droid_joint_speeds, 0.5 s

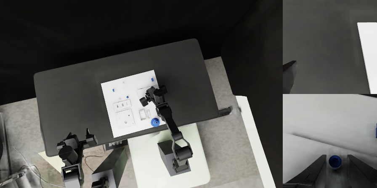R joints 4 116 68 4 -10 -9, 512 -183 39, 70 22 -68, 30 -95 0, 20. L joints 0 70 73 -44 1 0, 351 248 268, 76 -1 -65, 0 -100 1, 86. Camera 340 -87 1203, 14 -3 -99, -24 -97 0

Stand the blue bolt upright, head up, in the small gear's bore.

[0.00, 0.00, 0.00, 0.01, -0.01, 0.00, 0.94, 0.00, 0.00, 0.00, 0.00, 0.00, 0.00, 0.00]
